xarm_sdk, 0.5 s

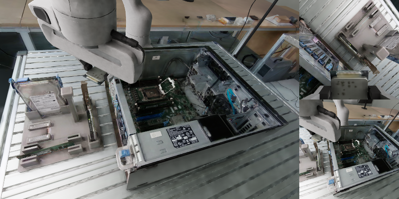R 423 22 242, -19 -6 -98, -16 -98 9, 43. Camera 678 170 478, -67 -4 -74, -24 96 16
arm.set_servo_cartesian([423.5, 22.2, 242.3, 174.7, 10.2, -9.9])
arm.set_gripper_position(470)

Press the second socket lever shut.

arm.set_servo_cartesian([367.9, 78.1, 241.7, 173.6, 8.5, -28.6])
arm.set_gripper_position(424)
